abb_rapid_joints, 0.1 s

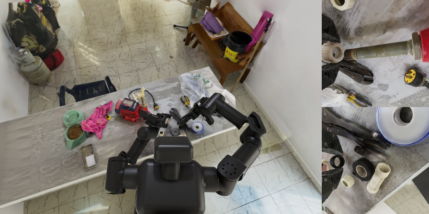R joints -75 -44 75 -93 113 -63 -41, 431 -74 69, -15 62 -77, -82 36 45, 25. L joints -15 12 -29 -120 113 -13 89, 446 0 62, 38 -41 -83, 79 -33 52, 38. Camera -148 25 1228, 52 3 -85, 3 -100 -1
T_ROB_R: MoveAbsJ [-74.7,-44.4,75.0,-93.2,112.8,-62.9,-40.6], vmax, fine, tool0;
T_ROB_R: g_MoveTo 25.4;
T_ROB_L: MoveAbsJ [-14.9,11.8,-29.3,-120.0,113.3,-12.7,88.6], vmax, fine, tool0;
T_ROB_L: g_MoveTo 37.9;

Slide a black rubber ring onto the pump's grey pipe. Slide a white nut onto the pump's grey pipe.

T_ROB_R: MoveAbsJ [-74.7,-45.3,75.4,-94.7,113.9,-61.5,-40.8], vmax, fine, tool0;
T_ROB_R: g_MoveTo 0.0;
T_ROB_L: MoveAbsJ [-15.5,12.0,-29.3,-119.5,114.5,-13.4,88.3], vmax, fine, tool0;
T_ROB_L: g_MoveTo 0.0;
